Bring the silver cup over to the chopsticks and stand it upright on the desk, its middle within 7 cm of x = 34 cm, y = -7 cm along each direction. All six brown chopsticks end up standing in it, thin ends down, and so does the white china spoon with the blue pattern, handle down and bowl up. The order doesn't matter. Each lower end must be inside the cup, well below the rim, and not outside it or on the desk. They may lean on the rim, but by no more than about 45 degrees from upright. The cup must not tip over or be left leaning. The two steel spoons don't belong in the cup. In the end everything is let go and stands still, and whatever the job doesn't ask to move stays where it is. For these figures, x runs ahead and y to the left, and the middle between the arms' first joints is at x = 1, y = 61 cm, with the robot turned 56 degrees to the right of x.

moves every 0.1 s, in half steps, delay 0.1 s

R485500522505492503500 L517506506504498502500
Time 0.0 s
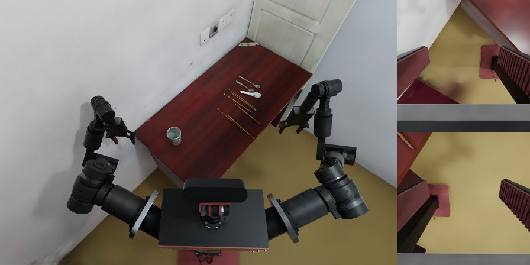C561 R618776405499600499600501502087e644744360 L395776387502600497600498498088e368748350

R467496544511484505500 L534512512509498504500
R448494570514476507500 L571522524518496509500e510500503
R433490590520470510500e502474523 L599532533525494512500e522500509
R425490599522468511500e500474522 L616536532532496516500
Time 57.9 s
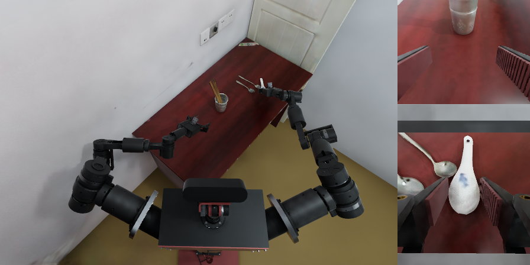C561 R607816516494571570600500508042e624736373 L503794438547558567582500442084e380739364

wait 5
R502480501496498489500
R504460500493498479500
R508432502492490458500
R513418502490482444500
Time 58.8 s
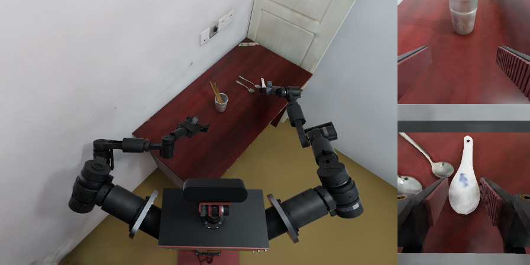C561 R609810515505575566598484511042e622731376 L503794438547558567582500442084e380739364

R516424503490478439500
R519436503489476441500
R521448499489476441500
R519452498491474442500
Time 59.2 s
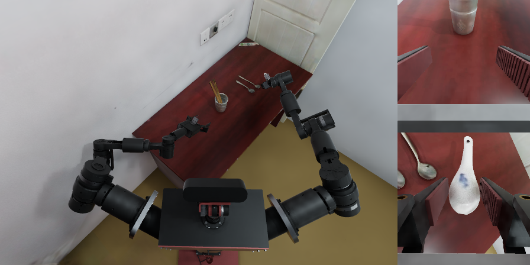C561 R613797515524573564582450527042e617722381 L503794438547558567582500442084e380739364

R519456498493472443500
R522458500494470444500
R521462502496466445500
R521464502497466447500
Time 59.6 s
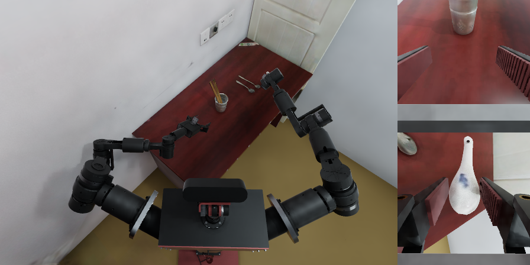C561 R616788515539564567547424545042e616720381 L503794438547558567582500442084e380739364

R526468497497466447500
R523466498498464445500
R516468495500462446500
R510468494501462449500
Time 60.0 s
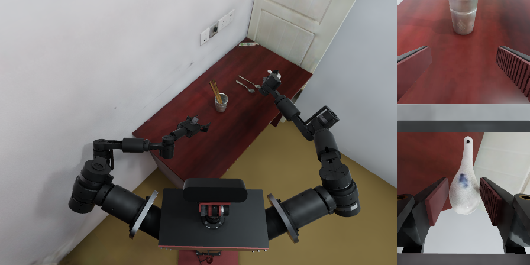C561 R620780515541547578496416553042e628723378 L503794438547558567582500442084e380739364

R503470490501462449500
R497470487501460449500
R482472482501460449500
R474472476501460449500
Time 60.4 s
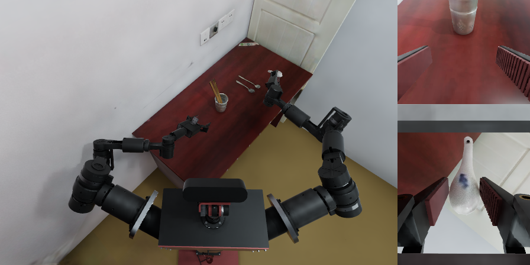C561 R619774512532533589450426545042e642721375 L503794438547558567582500442084e380739364

R447472463499460448500
R432472453499462448500
R413474446497462452500
R398478441494462453500
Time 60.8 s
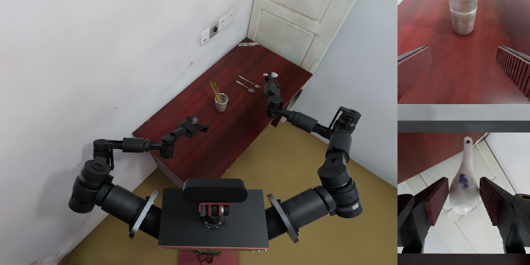C561 R607770504518526595419449530042e650717373 L503794438547558567582500442084e380739364

R393478441492468458500
R388482443489474463500
R383484443489476468500e474490516
R379484443487476471500e463492520
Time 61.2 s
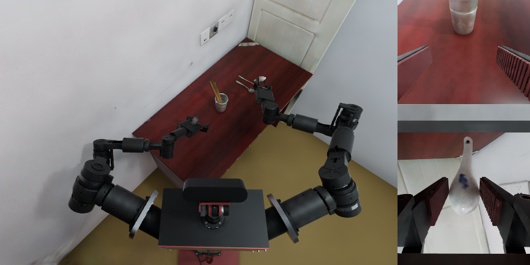C561 R587766493506528596403480512042e650711375 L503794438547558567582500442084e380739364

R377486446484480474500
R375484450483482476500
R371484454478482480500
R372484457474484480500
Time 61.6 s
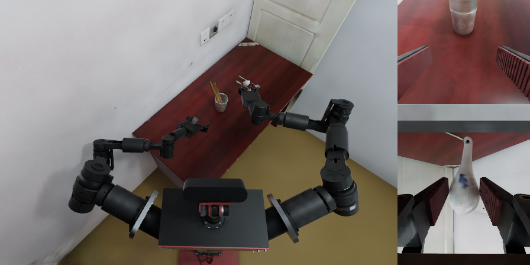C561 R562764482499540592400502498042e639709380 L503794438547558567582500442084e380739364

R376484470467482481500
R375484478461482485500
R408482492466488492500
R435486497474492498500
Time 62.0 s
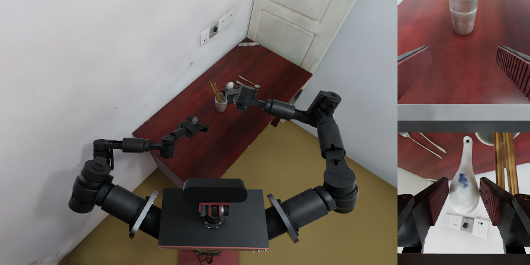C561 R536761476494563577403514481042e621701386 L503794438547558567582500442084e380739364

R467494499487496500500
R491498500
hold
hold
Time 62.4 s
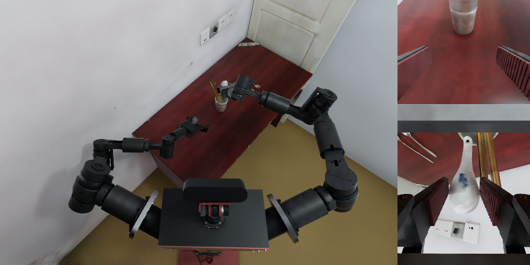C561 R532760476493568573403513479042e616699387 L503794438547558567582500442084e380739364

hold
R500518500
R501536498
R502562496501500498500
R504580497
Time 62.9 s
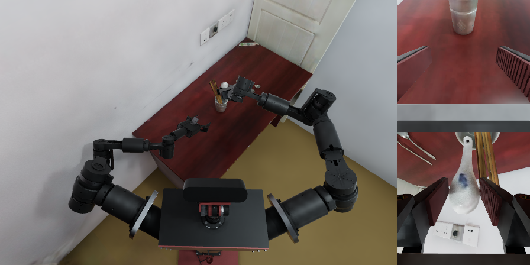C561 R532765476493567574403513479042e616701386 L503794438547558567582500442084e380739364

R504590496502500496500
R503588495
R501574494502500496500
R502558496
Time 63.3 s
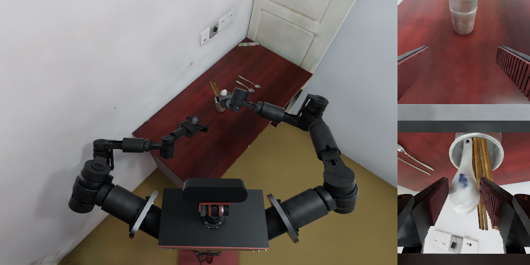C561 R533783475495566575403516480042e614709384 L503794438547558567582500442084e380739364

R501532498501498498515
R501516498500498500515
R500506500500500500512
hold
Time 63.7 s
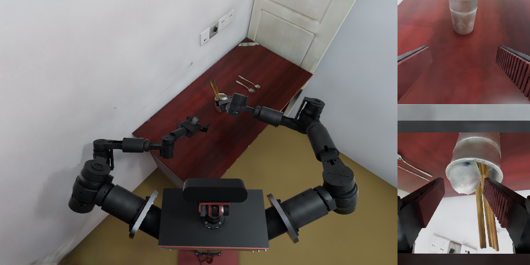C561 R533788475495566575404516479055e614713383 L503794438547558567582500442084e380739364

hold
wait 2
R501488489
R501476480
R501456467
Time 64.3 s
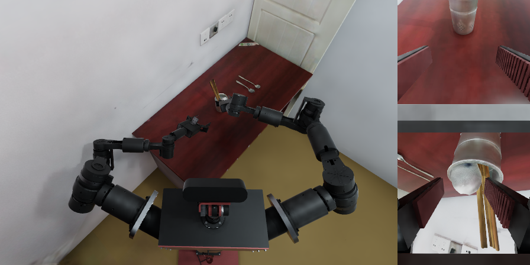C561 R533786473495566575404516479055e615711384 L503794438547558567582500442084e380739364

R506442456
R509432446
R513430442
R517432439
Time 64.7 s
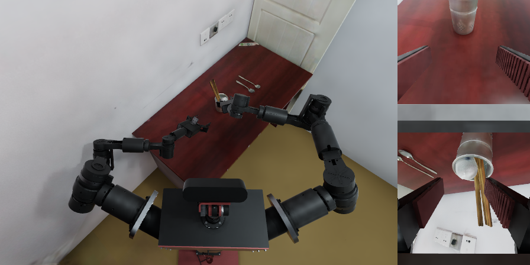C561 R535774462495567574404516479055e619706385 L503794438547558567582500442084e380739364

R519434438
R516450454
R511464468
R505482485
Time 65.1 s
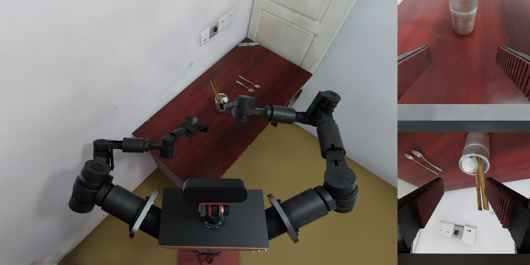C561 R538764452495567574404516479055e623701386 L503794438547558567582500442084e380739364

R502494496
hold
hold
hold
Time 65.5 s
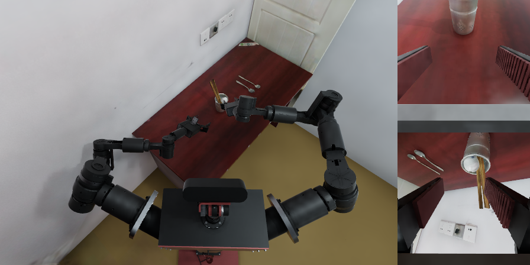C561 R539763452495566575404516479055e623700386 L503794438547558567582500442084e380739364

hold
hold
hold
hold
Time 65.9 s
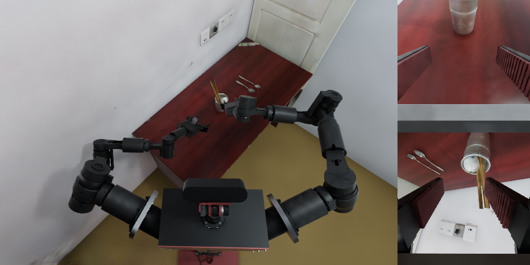C561 R539763452495566575404516479055e623700386 L503794438547558567582500442084e380739364

hold
hold
hold
hold
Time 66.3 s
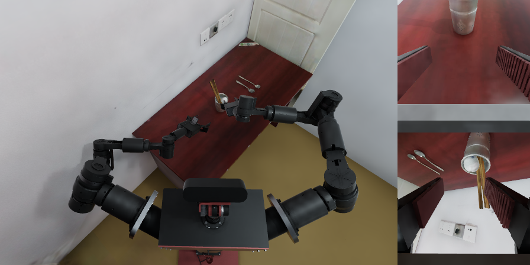C561 R539763452495566575404516479055e623700386 L503794438547558567582500442084e380739364

hold
hold
hold
hold
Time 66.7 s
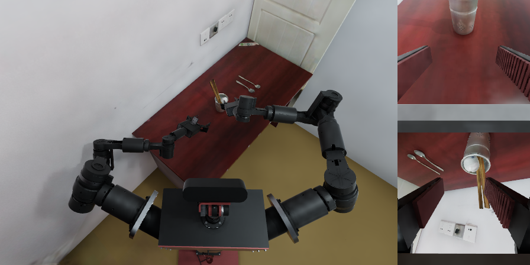C561 R539763452495566575404516479055e623700386 L503794438547558567582500442084e380739364

done
